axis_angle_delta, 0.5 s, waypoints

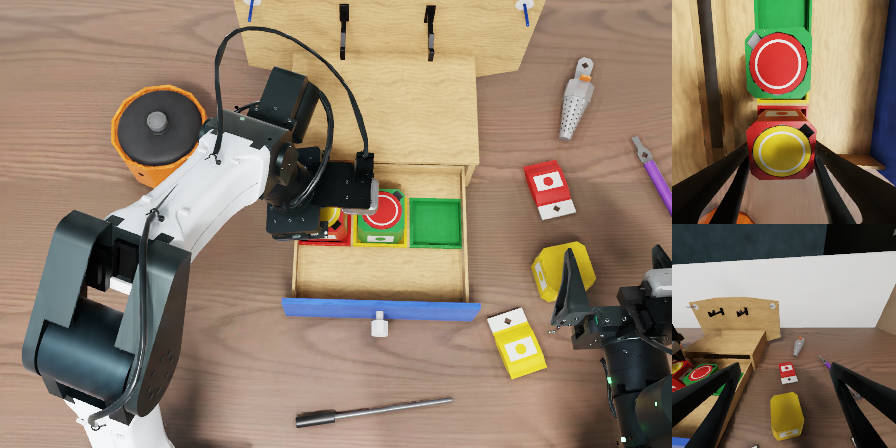R 242 -245 193, 100 5 -7, 5 -100 -2, 91. L 348 73 68, 9 -31 -95, -100 2 -10, 60. Camera 11 34 915, 35 2 -94, 1 -100 -2

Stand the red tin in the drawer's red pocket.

right position: 0.0 0.0 0.0; rotation: 0.96 -0.27 -0.02 0.1
left position: -0.3 0.5 -0.6; rotation: 0.98 0.18 0.04 0.8; gripper: 2.0
